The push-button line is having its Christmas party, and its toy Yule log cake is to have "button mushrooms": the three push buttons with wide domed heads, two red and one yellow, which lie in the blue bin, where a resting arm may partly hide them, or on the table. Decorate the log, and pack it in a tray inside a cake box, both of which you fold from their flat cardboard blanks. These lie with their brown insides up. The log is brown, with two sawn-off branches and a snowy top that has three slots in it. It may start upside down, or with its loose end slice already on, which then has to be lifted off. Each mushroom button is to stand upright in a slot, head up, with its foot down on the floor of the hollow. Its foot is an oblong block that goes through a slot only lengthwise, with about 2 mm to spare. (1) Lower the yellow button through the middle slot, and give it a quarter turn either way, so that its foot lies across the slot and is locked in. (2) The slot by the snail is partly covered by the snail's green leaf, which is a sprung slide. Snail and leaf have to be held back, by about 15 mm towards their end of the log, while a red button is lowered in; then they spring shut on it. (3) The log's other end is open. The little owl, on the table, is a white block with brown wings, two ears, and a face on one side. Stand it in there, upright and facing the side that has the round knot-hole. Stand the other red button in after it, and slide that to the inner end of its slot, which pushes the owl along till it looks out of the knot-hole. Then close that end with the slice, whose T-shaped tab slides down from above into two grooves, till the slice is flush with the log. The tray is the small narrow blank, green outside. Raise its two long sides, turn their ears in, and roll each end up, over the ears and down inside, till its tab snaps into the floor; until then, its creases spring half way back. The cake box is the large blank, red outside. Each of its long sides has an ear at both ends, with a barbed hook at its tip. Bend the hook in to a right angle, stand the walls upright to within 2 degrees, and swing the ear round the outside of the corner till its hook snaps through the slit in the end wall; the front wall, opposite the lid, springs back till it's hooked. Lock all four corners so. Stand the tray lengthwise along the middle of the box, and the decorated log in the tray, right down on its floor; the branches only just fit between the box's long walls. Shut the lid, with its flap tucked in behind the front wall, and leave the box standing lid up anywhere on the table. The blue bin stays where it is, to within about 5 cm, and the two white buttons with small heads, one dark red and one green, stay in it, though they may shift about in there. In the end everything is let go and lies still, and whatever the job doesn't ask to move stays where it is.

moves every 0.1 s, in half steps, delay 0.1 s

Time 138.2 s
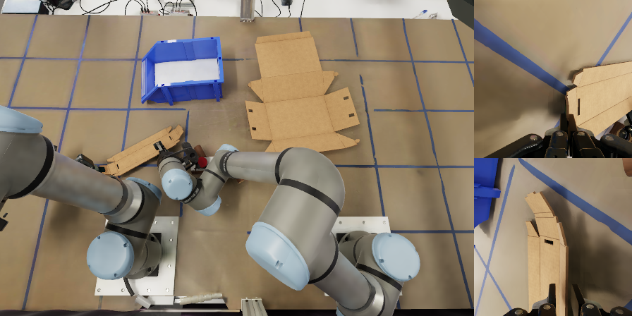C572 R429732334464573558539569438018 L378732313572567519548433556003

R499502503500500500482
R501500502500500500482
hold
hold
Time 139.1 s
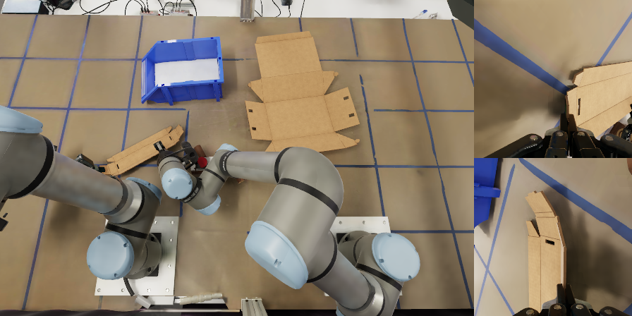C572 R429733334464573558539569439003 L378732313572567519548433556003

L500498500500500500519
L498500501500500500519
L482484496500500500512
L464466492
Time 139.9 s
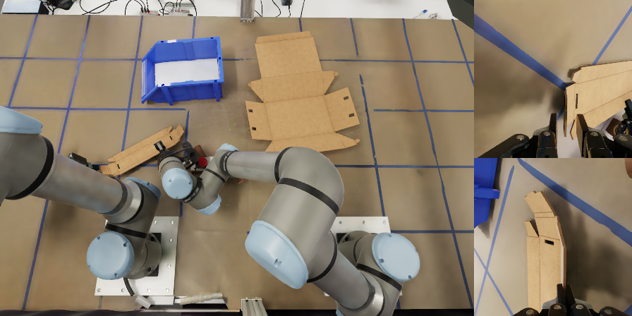C572 R429733334464573558539569438003 L372727312572567519547433557022

L486486496
L492492498
L497496499
hold
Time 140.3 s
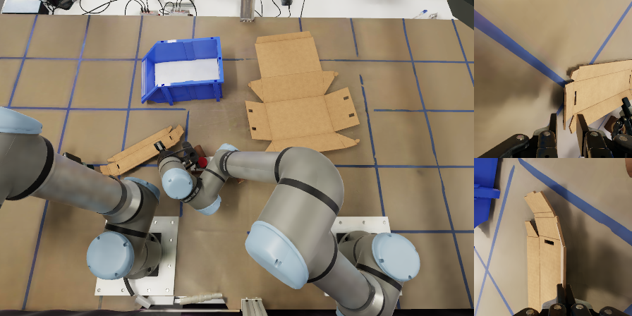C572 R429733334464573558539569438003 L370725311572567519547433557022

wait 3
R499502503495500498497 L505502502495494503500
R499502503490500494497 L510502506489488506500
R499504503480500488497 L524504515475472513500
R500504504473500483497 L537504523461456521500
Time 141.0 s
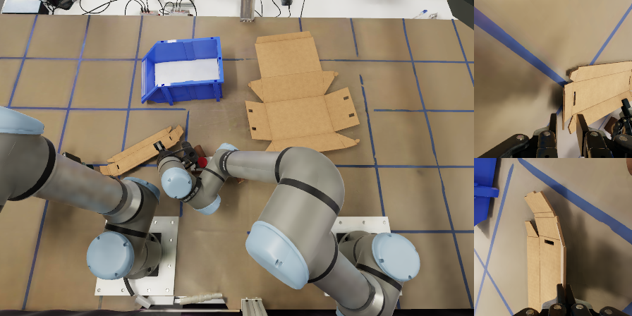C572 R429733334465575557540567437003 L371725312570568519547435560022

R500506504466500479497 L548506531449440527500
R500506504463500477497 L557506535439428535500
R500508504460502476497 L564506539434422537500
R500508504459502474497 L566506540430418539500
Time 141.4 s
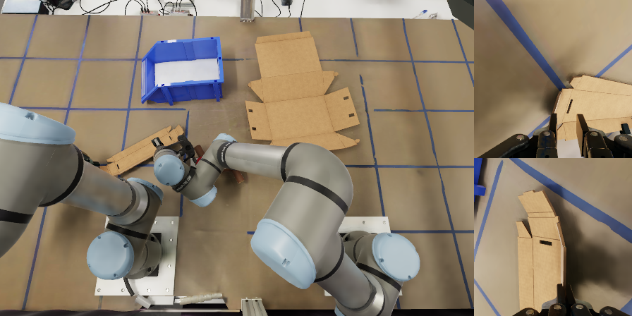C572 R429733334472584546545554429003 L376725315556580518536456582022

R500508504459502474497 L569506540436410541518
R500508504456500473497 L569506540444406543518
R502508504457500475497 L569506540452400546537
R502510504456500473497 L567506541460398548537
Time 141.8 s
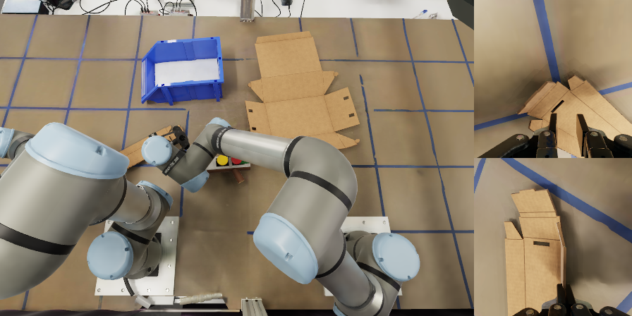C572 R428734335481593530549536421003 L384726320536593511507485599030

R502514504456500473497 L564504541464402548540
R502514504458500472497 L561504538470406545535
R502514504462500475497 L554502533474418541536
R502512504463500477497 L547502529478428535525
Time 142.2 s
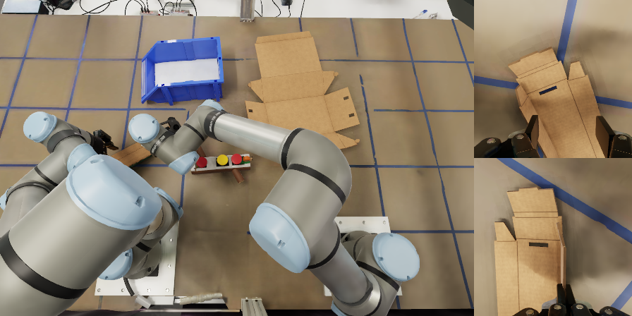C572 R428735335492599514552516416003 L392727325513599506470498595065

R503512501470500482497 L536502522485446526522
R503510501476500485497 L528502515488460520515
R503510501485500490497 L517500511493474513507
R503508501490500494497 L510500506495484507500
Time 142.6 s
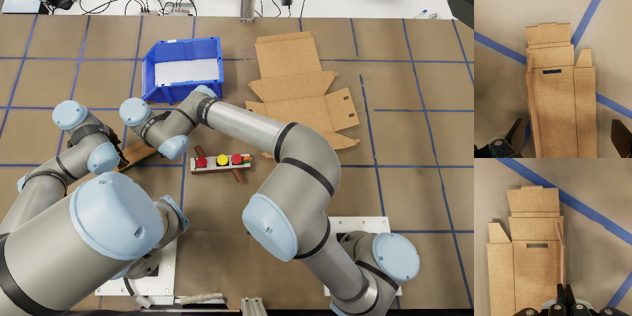C572 R428735336499600502553502415003 L396727327502600501450500587085

R503508501495500496497 L506500503497492504500
R503508501
R503506501
R502506499
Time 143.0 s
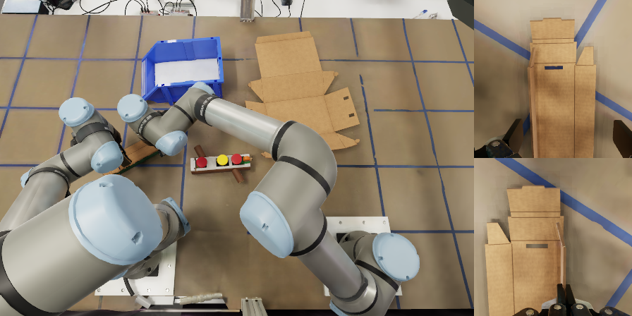C572 R428736336500600500553500415003 L396727328500600500447500585087

R502504499
R502504499
R502504499
R502504499
R502504499
R502504499
R502504499
R502504499
R502504499
R502504499 L498508501
R502504499 L497514499
R502504499 L495532498
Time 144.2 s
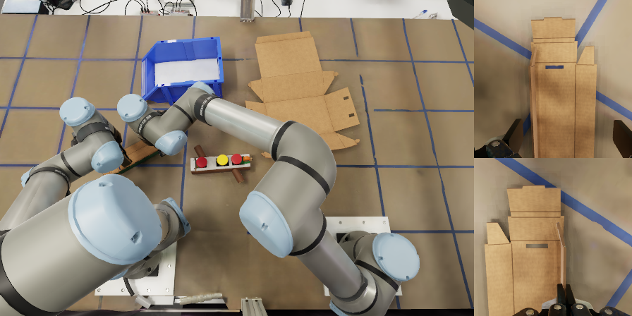C572 R428736336501600500553500415003 L396727328500600500447500585087

R502504499 L495548496
R502504499 L495554496
R502504499 L496556497
R502504499 L499552498
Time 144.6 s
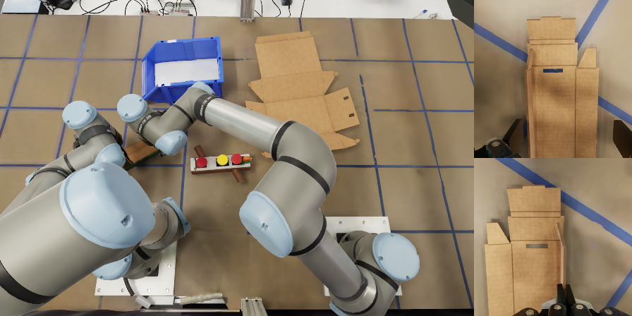C572 R428736336501600500553500415003 L396733327500600500447500585087

R502504499 L499550498
R502504499 L502544499
R502504499 L502542499
R502504499 L502534499
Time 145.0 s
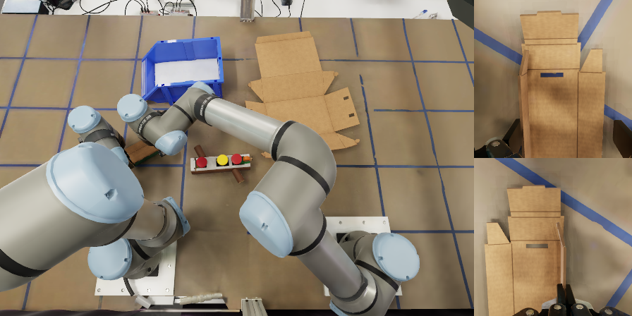C572 R428736336501600500553500415003 L395738327500600500447500585087

R502504499 L502526499
R502504499 L502518499
R502504499 L501510497
R502504499 L501506497
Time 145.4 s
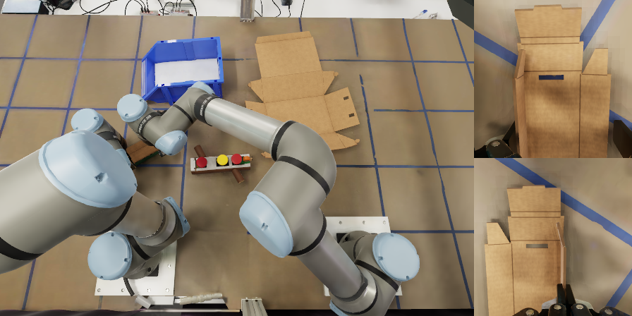C572 R428736336501600500553500415003 L396741327500600500447500585087

R502504499
R502504499
R502504499
R502504499
R502504499
R502504499
R502504499
R502504499
R502504499
R502504499
R502504499500500500514
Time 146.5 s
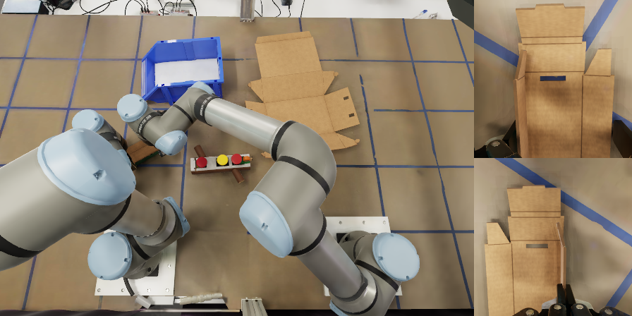C572 R428736336501600500553500415003 L396742327500600500447500585087

R502504499500500500511
R502504499500500500511
R502502499500500500511
R500490500
